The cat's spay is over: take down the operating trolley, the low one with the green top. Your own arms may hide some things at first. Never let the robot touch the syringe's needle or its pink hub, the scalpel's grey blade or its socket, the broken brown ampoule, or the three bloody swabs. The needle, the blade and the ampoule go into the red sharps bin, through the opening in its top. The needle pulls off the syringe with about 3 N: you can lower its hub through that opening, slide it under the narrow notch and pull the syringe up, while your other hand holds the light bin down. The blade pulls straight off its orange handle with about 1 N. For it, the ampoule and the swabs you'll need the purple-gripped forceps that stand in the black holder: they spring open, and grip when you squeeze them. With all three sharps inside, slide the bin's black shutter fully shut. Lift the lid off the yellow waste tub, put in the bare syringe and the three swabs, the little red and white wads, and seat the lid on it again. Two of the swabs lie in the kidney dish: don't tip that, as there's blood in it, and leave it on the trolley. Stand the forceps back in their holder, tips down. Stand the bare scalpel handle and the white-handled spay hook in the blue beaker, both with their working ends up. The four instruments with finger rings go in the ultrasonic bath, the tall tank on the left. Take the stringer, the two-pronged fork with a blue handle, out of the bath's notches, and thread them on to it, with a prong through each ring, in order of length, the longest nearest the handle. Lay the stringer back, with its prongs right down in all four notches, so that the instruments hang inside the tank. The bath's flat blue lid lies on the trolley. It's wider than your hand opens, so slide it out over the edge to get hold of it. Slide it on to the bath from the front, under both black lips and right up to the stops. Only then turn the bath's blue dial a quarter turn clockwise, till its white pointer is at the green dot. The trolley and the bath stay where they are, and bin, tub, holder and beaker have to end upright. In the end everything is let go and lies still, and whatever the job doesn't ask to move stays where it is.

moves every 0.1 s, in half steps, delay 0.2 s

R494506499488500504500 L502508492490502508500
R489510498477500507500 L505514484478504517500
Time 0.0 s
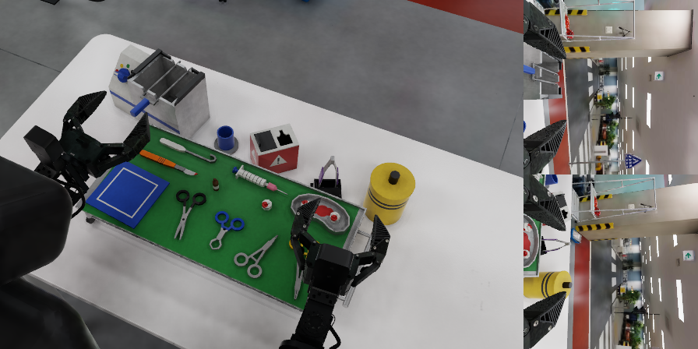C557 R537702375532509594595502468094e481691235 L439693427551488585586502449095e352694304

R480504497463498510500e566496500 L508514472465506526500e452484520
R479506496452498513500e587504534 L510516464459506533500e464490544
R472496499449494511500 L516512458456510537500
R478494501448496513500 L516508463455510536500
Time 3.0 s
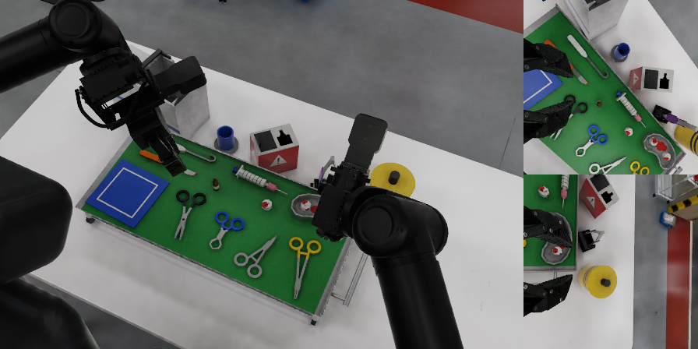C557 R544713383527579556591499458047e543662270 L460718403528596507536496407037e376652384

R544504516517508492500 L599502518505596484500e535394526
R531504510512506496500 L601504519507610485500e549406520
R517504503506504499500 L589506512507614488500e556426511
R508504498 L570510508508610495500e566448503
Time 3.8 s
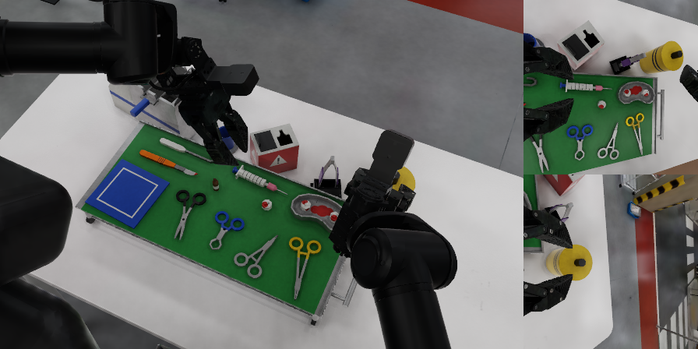C557 R557712389538564566587500450046e541664264 L488719406539590481456500410034e389636388

hold
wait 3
R505514510 L508514495
R512524522 L516530493
R516534531 L522544488
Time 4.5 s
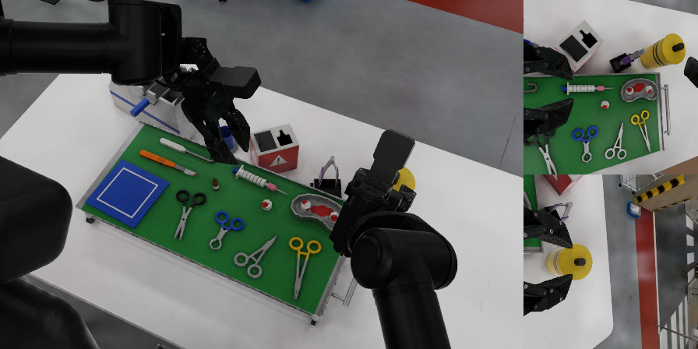C557 R558713389539564566586500449046e541665264 L488720407537591480453501412034e391636387

R517536537 L523550486
R513532532 L518546485
R511522528 L513538489
R510516522 L510530495
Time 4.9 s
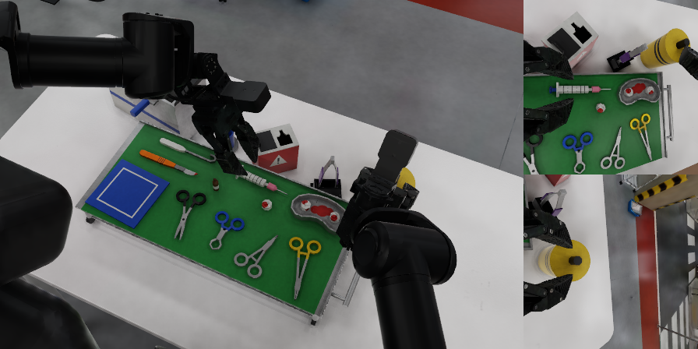C557 R561720395539565566586500449046e539667269 L493728405537591480453500412034e396640385

R509512520 L508524495
R504506512500498500462 L505516496497500501466
R500500507502498501462 L501508498497500501466
R500498504500500500470 L500504500500500500475
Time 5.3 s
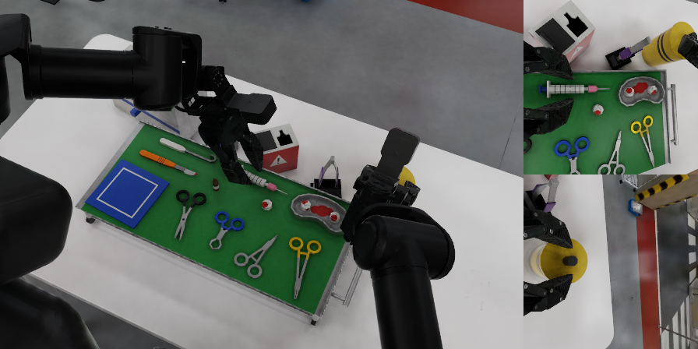C557 R563723398538565566586500450042e538668273 L495733404537591480453500412029e399643383

R502498501500500500488 L500502500500500500486
R500498500500500500490 L498502499500500500486
R499498502500500500490 L498502499500500500486
R500498500500500500490
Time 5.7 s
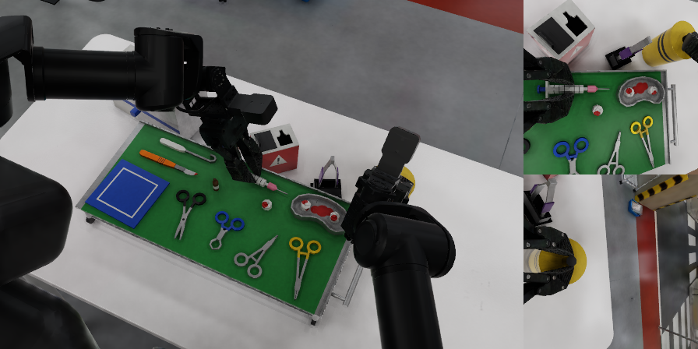C557 R563723399538565566586500450018e538668273 L495734404537591479453499412014e399643383

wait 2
R500482500 L500480500
R500464500 L500456500
R520458498 L502440504498496487490
R538466495 L504440505497490475490
R577486482 L496460507494486471490
R607502472 L498472499493488470490
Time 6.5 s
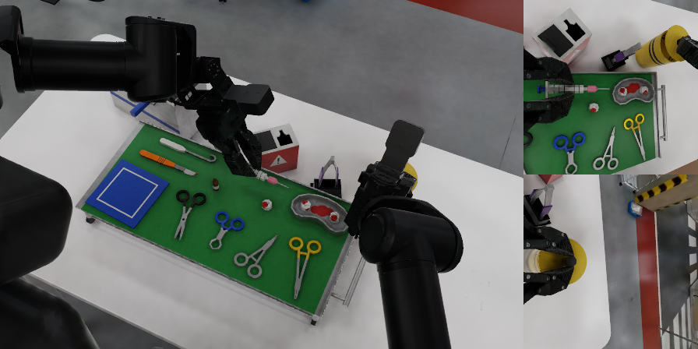C557 R564718398537565566587501450018e539666273 L495726404543588480455501411014e394641385

R625516464 L498480499491486464490
R616522468 L497480501491484461490
R581554475 L493484500488480458490
R550582484 L494482501489478453490
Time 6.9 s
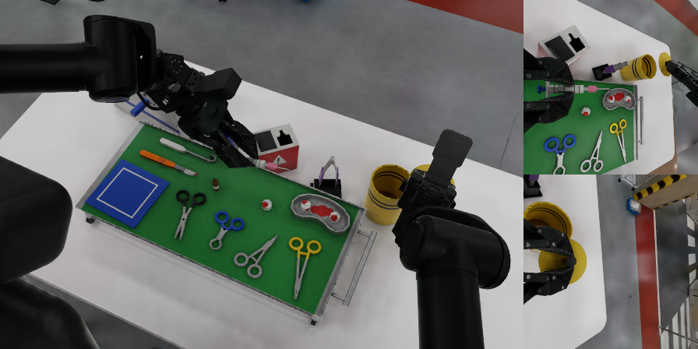C557 R583720394537565567587501451018e543662271 L494720405564574482466507406014e378646386

R514604492e470540522 L490486501488476450490
R498610496e465546526 L489486503487476448490e436576447
R491588499 L487488502486476447490e454582441
R494566499 L487490506486474447490
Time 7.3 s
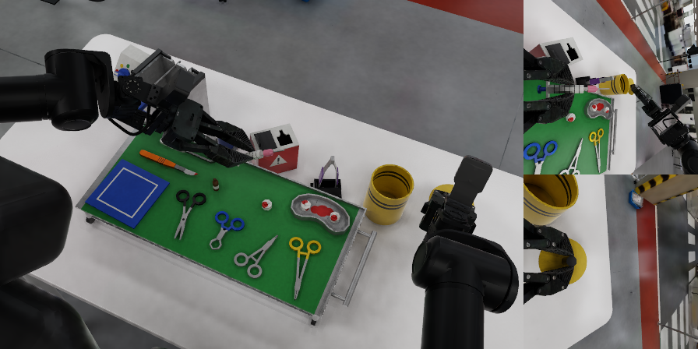C557 R593734391538564566587500450018e540665273 L494716407588546490484509402014e362658380

R498544499 L486494508489476453490
R497534501 L490496505489480460490
R498516503500500500528 L495496504492486471490
R498506503500500500528 L497500505495490481490
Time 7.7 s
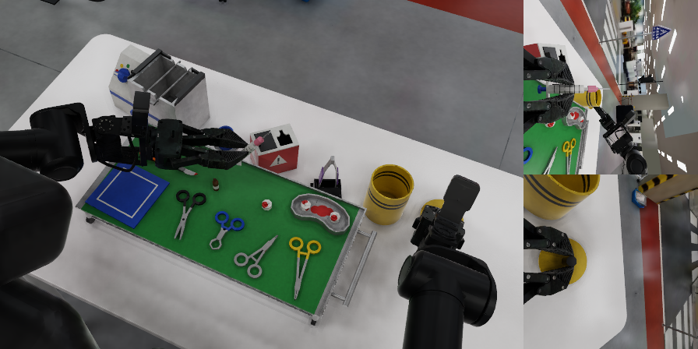C557 R592747391538565566586500450018e536669276 L492712407599511503502504400014e357672369

R499500502502500501524 L499496506499494490490
R499500502502500501510 L500498504
L501494506
L500494504
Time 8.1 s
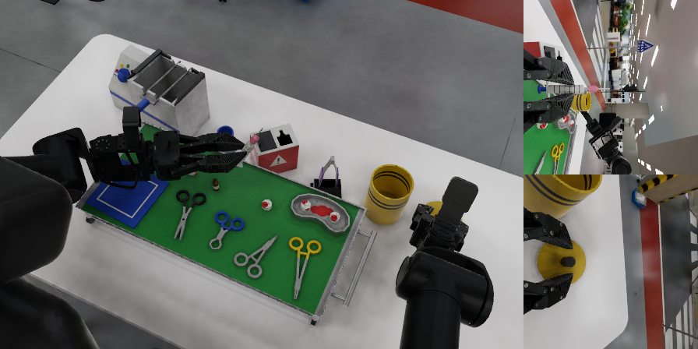C557 R592748391538565566587500450044e536670277 L491713408600500508508500400014e360678364

L501494503
L501496503
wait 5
R496476491
R492452483
R487410471
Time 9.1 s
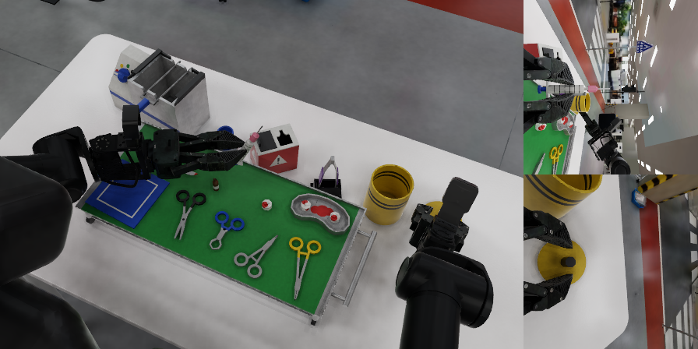C557 R592747391538565566586501450045e536669276 L491712408600500509509500400014e360678364

R480386464498498499500
R462378477497490498500
R449384492495484497500
R427396512491478499500
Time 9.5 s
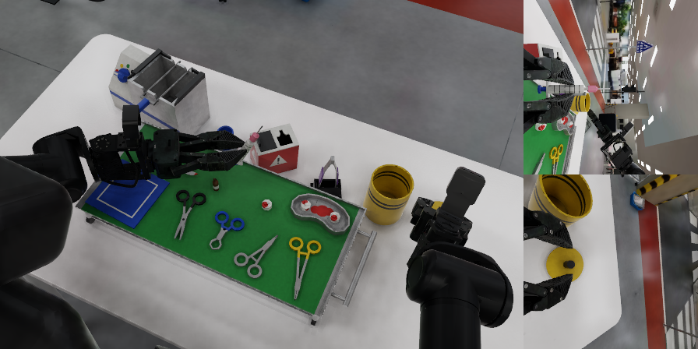C557 R587731386536566566587502450045e541664266 L491712408600500509509500400014e360678364

R417400524488476500500e514476523
R413414536491476499500e506488539
R408430540494474501500
R401472535491472504500
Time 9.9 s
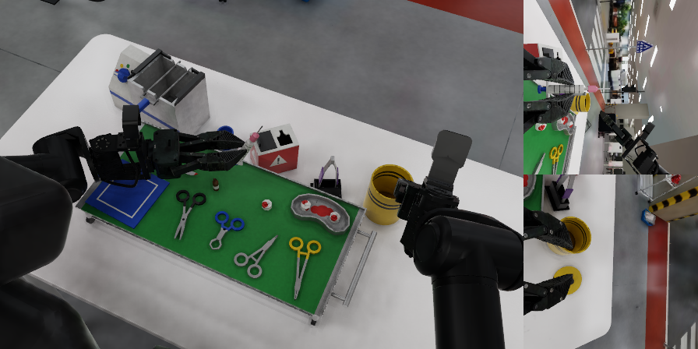C557 R572712387526572565593499463045e545657266 L491712408600500509509500400014e360678364

R401498535489474503500
R397538533487474502500
R400560533487474502500
R410568525489476503500
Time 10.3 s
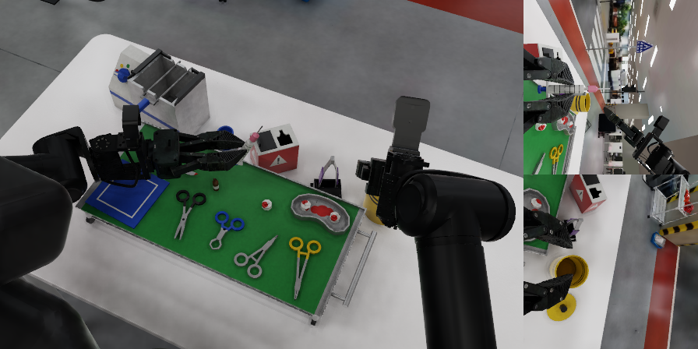C557 R553709394513576563598499481045e545657275 L491712408600500509509500400014e360678364

R423560523491480504500
R448544515493486500500
R463530510496490500500
R483514504
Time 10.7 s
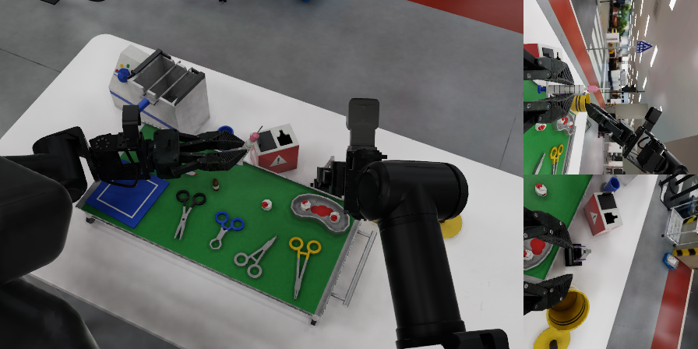C557 R536721399502581559600500496045e541660284 L491712408600500509509500400014e360678364

R494504501
hold
hold
hold
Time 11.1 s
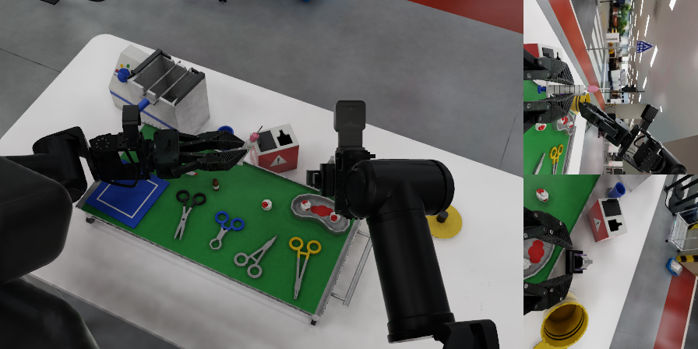C557 R533724399500582558600500499045e540661286 L491712408600500509509500400014e360678364

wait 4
R501514510
R501530522
R497546528499502502500
R496550533
R494544529
R495536523
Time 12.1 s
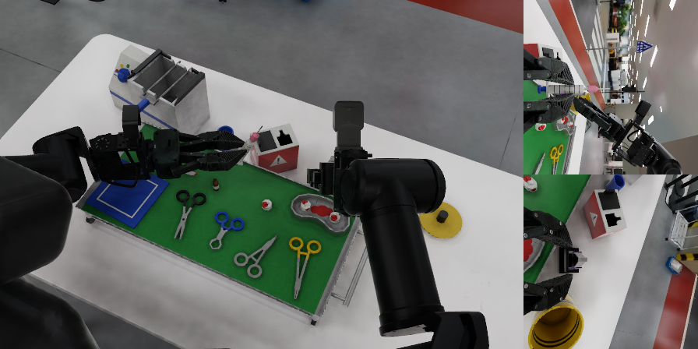C557 R534730404501582558600500498045e538662289 L491712408600500509509500400014e360678364

R498528518
R498524515
R496512510499500502483
R496504502499500502483
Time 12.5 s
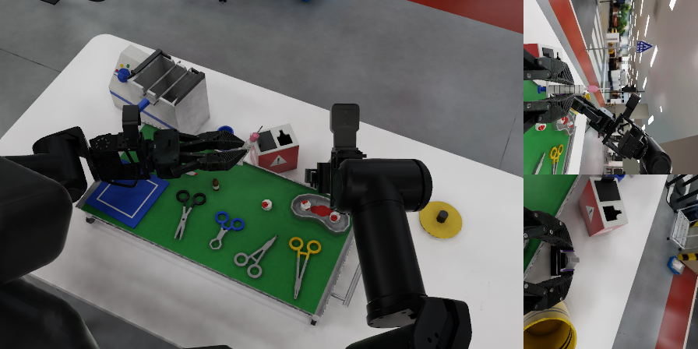C557 R534737409501582558600500498045e535664294 L491712408600500509509500400014e360678364

R500500500500500500487
R498502499500500500495
hold
hold
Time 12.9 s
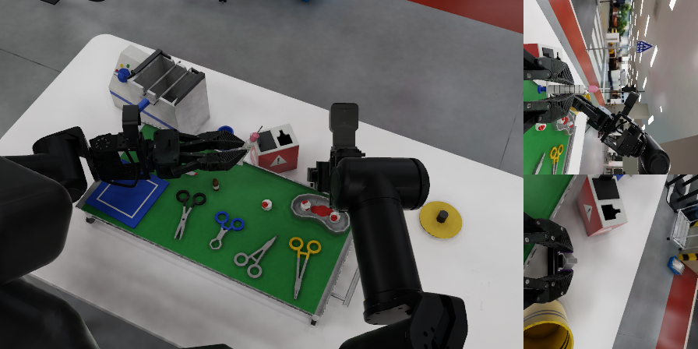C557 R533737410501582557600500498032e534664295 L491712408600500509509500400014e360678364

R498488499
R498472499
R502458501
R508450502
R507440504
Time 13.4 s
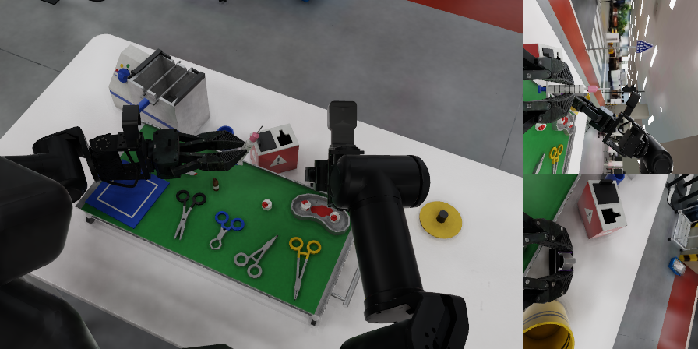C557 R532735409500582557600501498032e535663295 L491712408600500509509500400014e360678364

R507430504
R506414506
R507404504
R495394509503498507500
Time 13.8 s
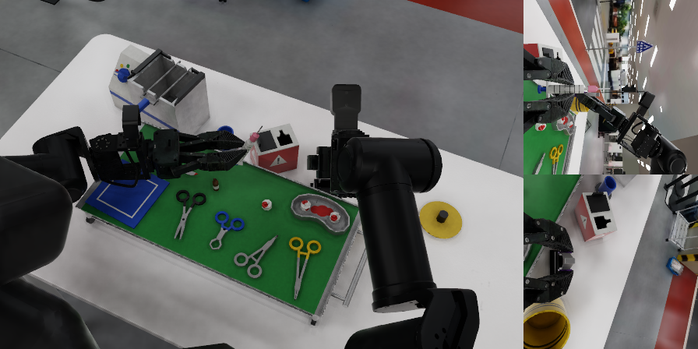C557 R532724409500583556600501498032e536660296 L491712408600500509509500400014e360678364

R482390510502496515500
R460388515502496527500
R443388517503494537500
R435390519505492541500e509448524
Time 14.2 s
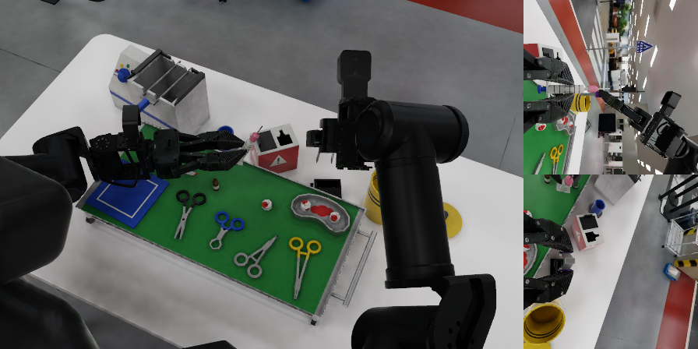C557 R528705409492582556600509501032e538653299 L491712408600500509509500400014e360678364

R436392517504492543500e511442521
R449422511501494529500
R448448508500496519500
R449474504501498510500
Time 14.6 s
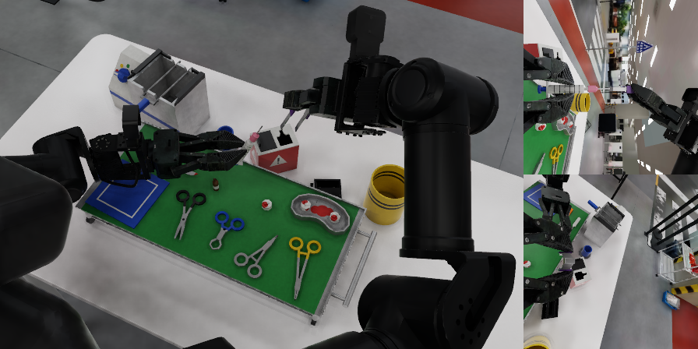C557 R514684412466575556593537507032e539645304 L491712408600500509509500400014e360678364

R463490503e506492494
R481500500e510488492
R502504497
R504498500
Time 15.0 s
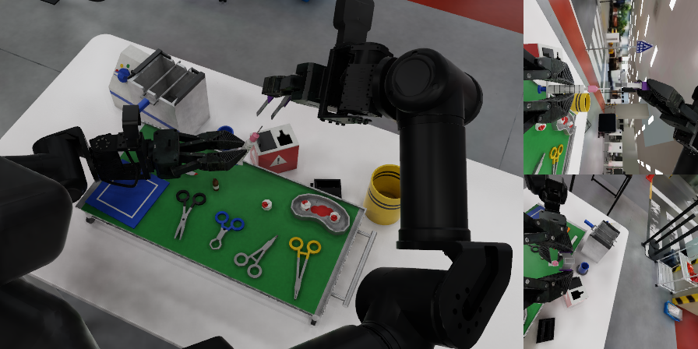C557 R505679413460572556590543508032e539644306 L491712408600500509509500400014e360678364

R502496501
R502496501
R502496501
hold
hold
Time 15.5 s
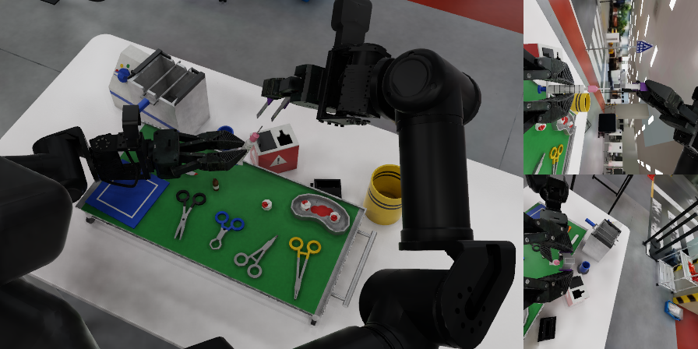C557 R505680412460573556590543508032e539643306 L491712408600500509509500400014e360678364

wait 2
R498512496494496499500
R497522493489494498500
R488532497491496499500
R480536497e502498497
R476542497e507504488
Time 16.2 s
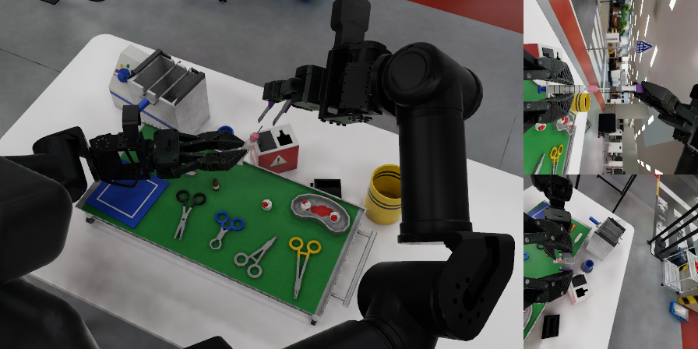C557 R505682412460575552590542508032e539642307 L491712408600500509509500400014e360678364

R484546492
R486536496
R486532496
R492518498500500500468
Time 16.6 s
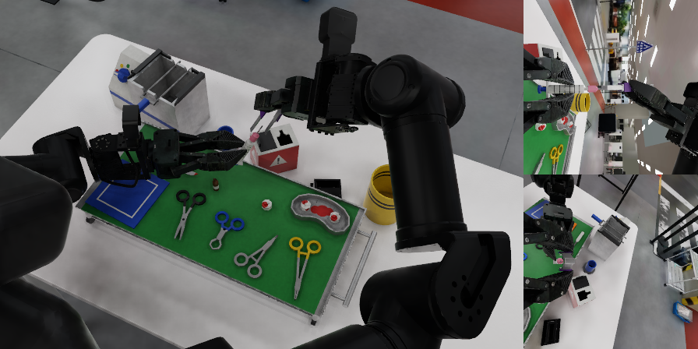C557 R501689412460576552590542508032e539643306 L491712408600500509509500400014e360678364

R492510498500498500468
R498504499500500500475e504490498
R499504497497500501475e506490499
R499504497498498499475
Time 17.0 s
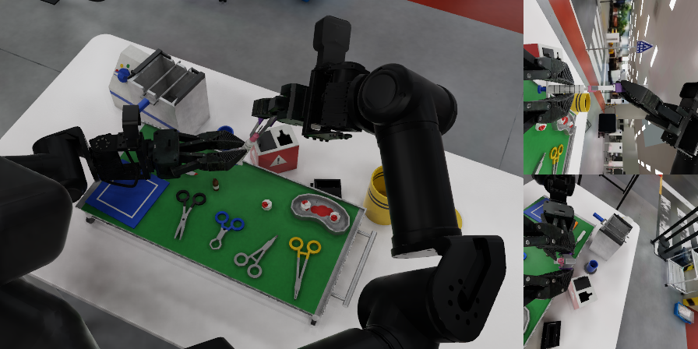C557 R500692411460576552590542508025e539645305 L491712408600500509509500400014e360678364

hold
hold
hold
L496510500
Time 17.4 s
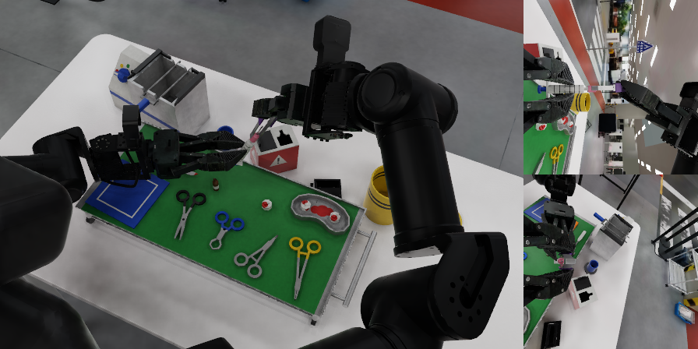C557 R500692411460576551590542509025e539644305 L491712408600500509509500400014e360678364

L489520498
L487528499
L486532501
R503496502 L489528503
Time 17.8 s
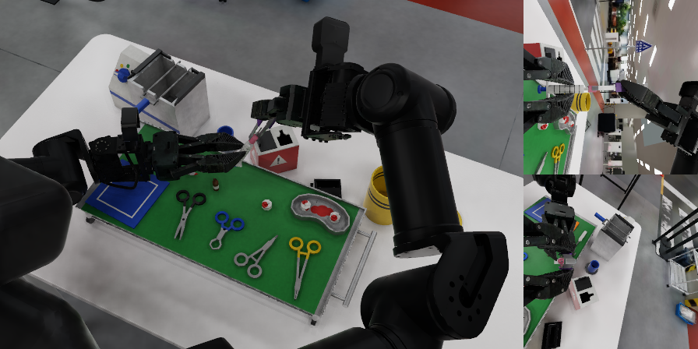C557 R499693411460576551590542509025e539644305 L490713408600499508508501400014e360679364

R503496502 L494516501
R502496501 L498504499
L498504499
L498504499
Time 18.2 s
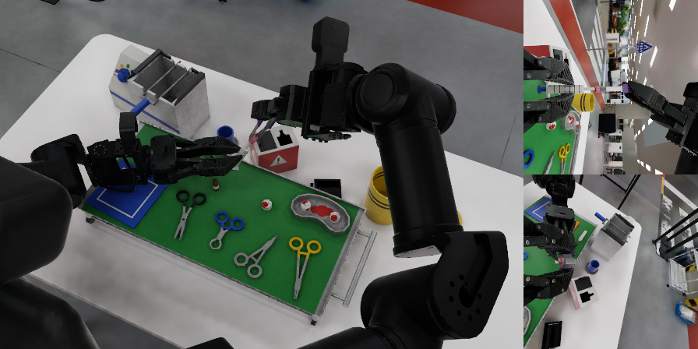C557 R500693411460576551591542509025e539644305 L489717408600499509509500400014e361680363

L498504499
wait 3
R508490502
R513482506
R520508524502492485490
R522538541505486473490
R513562552506480464490
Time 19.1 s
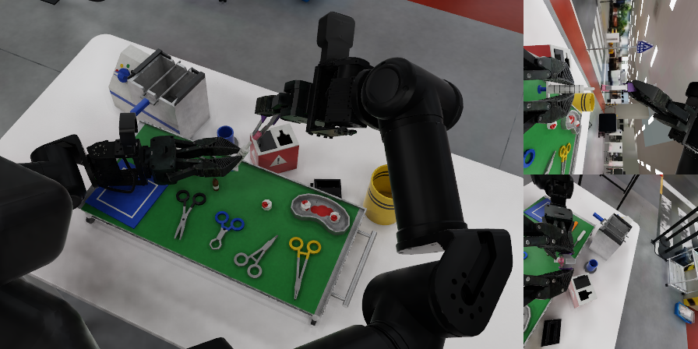C557 R503691413462577551591540509025e539642307 L489717408600500509509500400014e361680363

R517574560506476459490
R511568551506478464490
R509556543504484470490
R507542528501488479490
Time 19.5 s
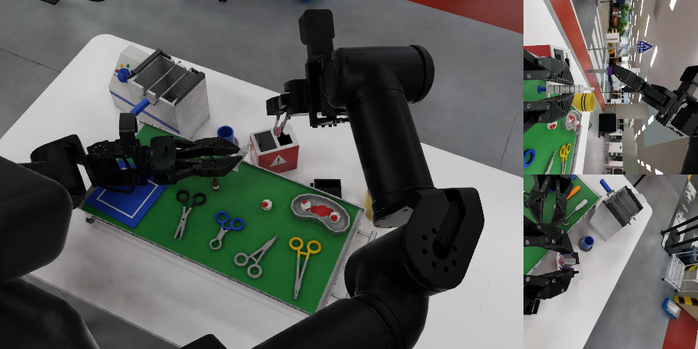C557 R509702424475582552596514523025e534639314 L489717408600500509509500400014e361680363

R503530518499492486490
R499514509500496493490
R494506501
R497502501
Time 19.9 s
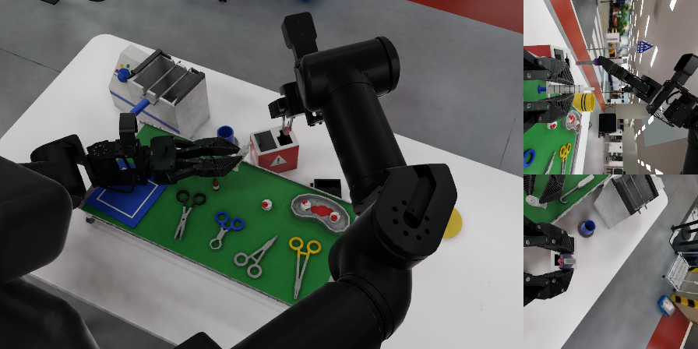C557 R511709429483584552595501530025e529638319 L489717408600500509509500400014e361680363

R497504501
R496504500
R496502500
hold
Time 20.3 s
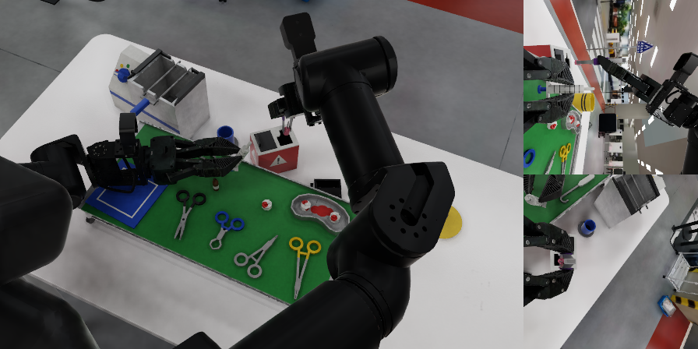C557 R510710430483584552595500530025e529638320 L489717408600500509509500400014e361680363

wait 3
R499514497
R499528497
R500534496
R502530497
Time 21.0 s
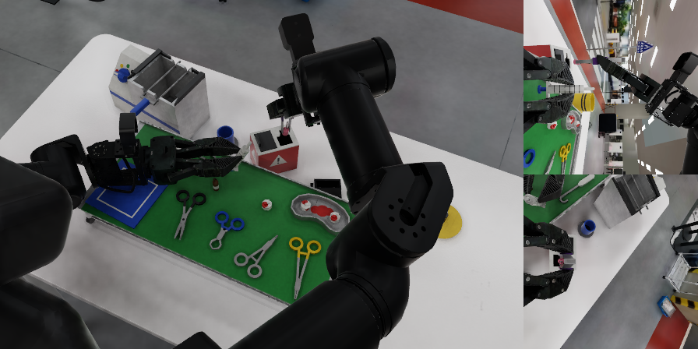C557 R510711430483584552595500531025e529639320 L489717408600500509509500400014e361680363

R501516498
R499506497
R500502500500500500514
R500502500500500500506
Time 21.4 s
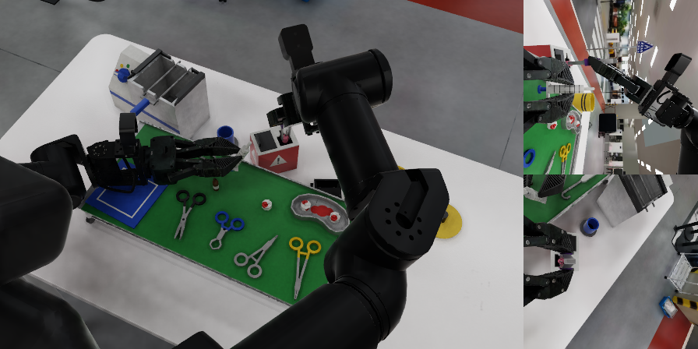C557 R510716429483584551595500531025e528641319 L489717408600500509509500400014e361680363

R500502500500500500505
hold
hold
hold
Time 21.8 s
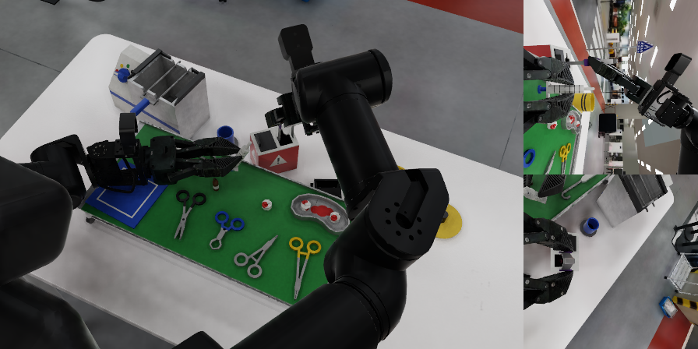C557 R510716429483584551595500531033e528641319 L489717408600500509509500400014e361680363

R500474500
R500450500
R496422488500508516500
R493412470496518533500
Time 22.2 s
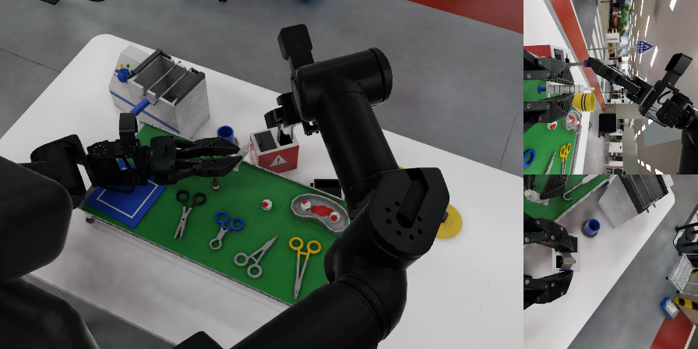C557 R510714428483585550595501531033e529640319 L489717408600500509509500400014e361680363

R498414454493526542500
R494420449491528549500
R486442447494522541500
R482458449496516530500
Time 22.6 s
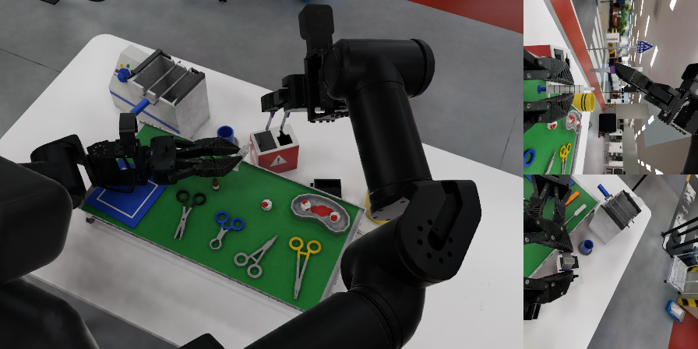C557 R506698421469581550595526518033e534638315 L489717408600500509509500400014e361680363

R477484458498508515500
R481498470
R486502484
R499500494
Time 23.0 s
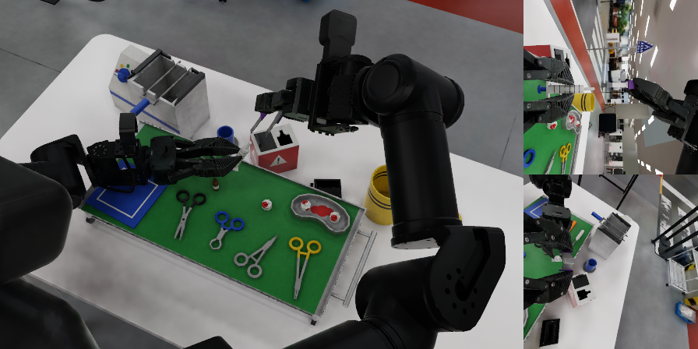C557 R501691412460576551590542508033e538643307 L489717408600500509509500400014e361680363

R504496500
R504496500
R503496499
R503496499
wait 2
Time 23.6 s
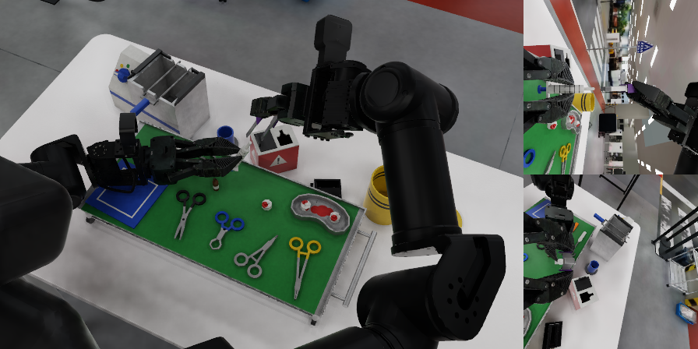C557 R500691411460576551590543508033e539645306 L489717408600500509509500400014e361680363

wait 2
R496510500
R490520501
R485532498
R480536497
R479534496
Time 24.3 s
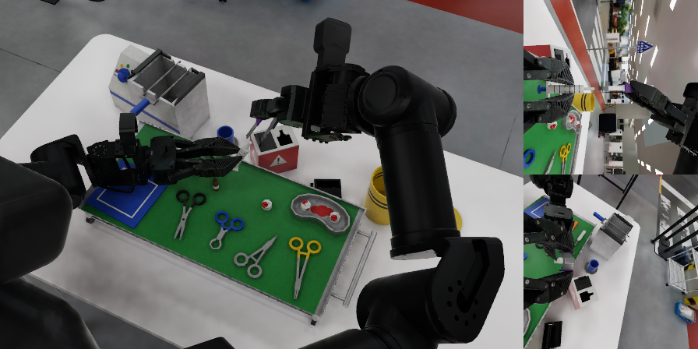C557 R500693411460576552590542507033e538646305 L489717408600500509509500400014e361680363

R482526498
R487514499500498500467
R491506499500498500467
R493502500500498500474
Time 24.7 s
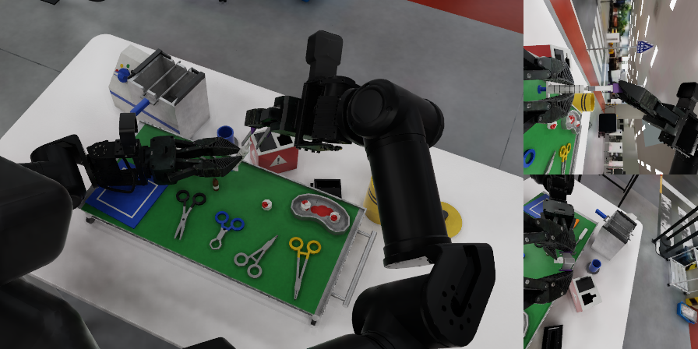C557 R498699411460576551590542508029e538649304 L489717408600500509509500400014e361680363

R496502500500498500477
R496502500500500500477
R496502500500500500477
R496502500
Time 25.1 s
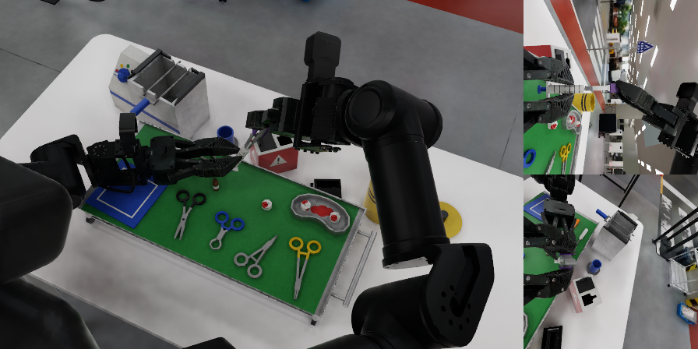C557 R497699411460576551590542508023e538649304 L489717408600500509509500400015e361680363

hold
hold
L501498498500502500520
L500498500500502500520
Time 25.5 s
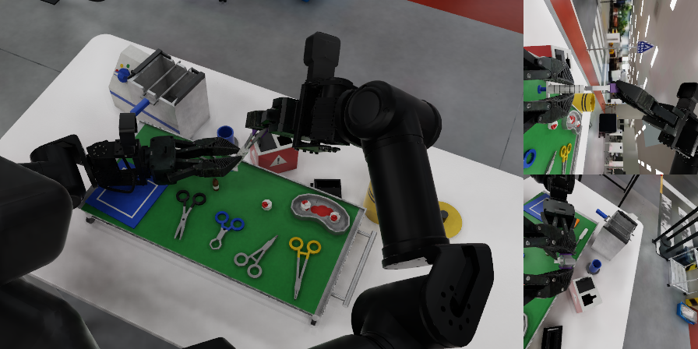C557 R497699411460576552590542508023e538649304 L489717408600500509509500400015e361680363

L499498502500500500517
L499502502500498500507
hold
hold
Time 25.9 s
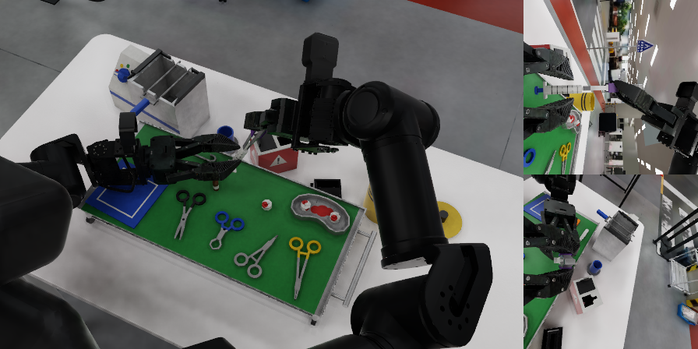C557 R496700411460576551590542508023e537649304 L489717408600500508508500400032e361679363

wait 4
R525498501 L478500498
R549498504 L454500495
R586490501495508492490 L440502498502504513495
R601480496488514488490 L440500498503506525495
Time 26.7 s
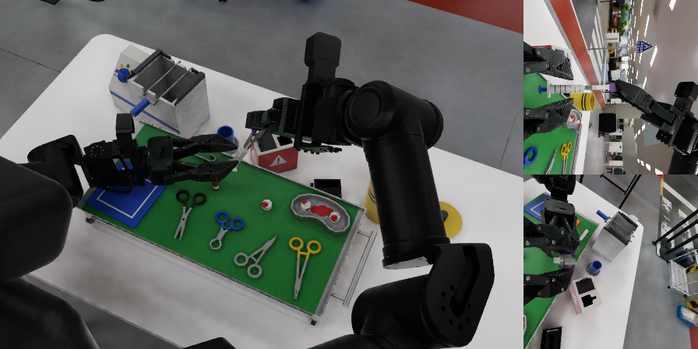C557 R498699411459575551590543509023e538648304 L486717408600500509509501400032e358678363

R618466495485522482490 L455492505506508532500
R629458492483526478490 L468492502509510536500
R632462492480528479490 L474490505511512544500
R632468492480528479490 L472490507511514551500
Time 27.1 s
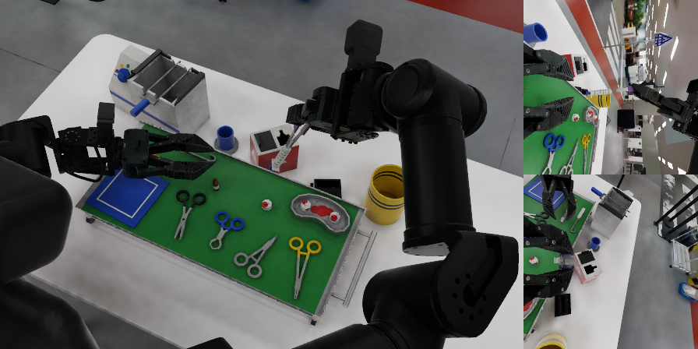C557 R520695410473583548594533495023e539640306 L475719408598519505504504400029e345669366

R630482491480528476490e484424537 L474484508513514552500
R631492489480528476490e472422546 L476484509513514552500
R619500489481526477490 L473486509511514554500
R600502491483522482490 L475486510511514554500
